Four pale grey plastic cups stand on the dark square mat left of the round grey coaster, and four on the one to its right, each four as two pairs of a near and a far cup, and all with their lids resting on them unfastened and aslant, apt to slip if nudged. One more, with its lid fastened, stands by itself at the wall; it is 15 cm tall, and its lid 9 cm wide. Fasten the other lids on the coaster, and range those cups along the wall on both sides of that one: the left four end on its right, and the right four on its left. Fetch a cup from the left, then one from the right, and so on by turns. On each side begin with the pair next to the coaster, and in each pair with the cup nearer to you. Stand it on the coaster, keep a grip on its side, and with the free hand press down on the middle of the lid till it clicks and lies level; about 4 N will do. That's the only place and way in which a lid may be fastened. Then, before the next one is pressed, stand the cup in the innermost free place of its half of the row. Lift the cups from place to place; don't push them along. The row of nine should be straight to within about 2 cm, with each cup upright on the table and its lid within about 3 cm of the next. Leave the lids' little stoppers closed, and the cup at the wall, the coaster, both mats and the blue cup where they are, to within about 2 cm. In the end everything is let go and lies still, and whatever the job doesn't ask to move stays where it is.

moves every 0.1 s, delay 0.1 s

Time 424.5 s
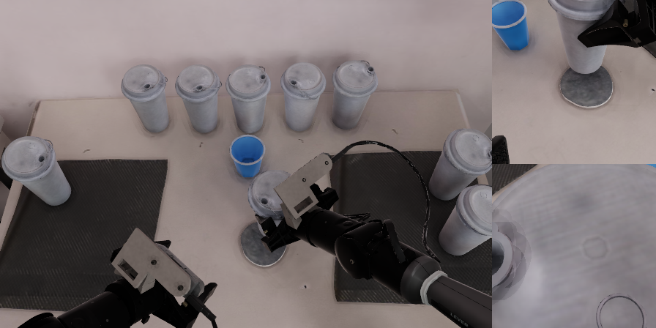C559 R505679339454563563579497561074 L472663307553563557574498433093

R531493525499505500500
R531494524498505499500
R531495524498504499500
R531498524497504500500
R530501524497504500500
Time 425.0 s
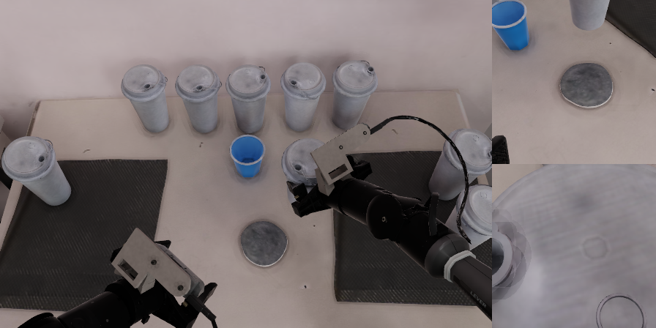C559 R519674351461561569585496552074 L472663307553563557574498433093

R529503523496504500500
R528503523496504501500
R528503523496504501500
R528503523496503501500
R527503523496503502500
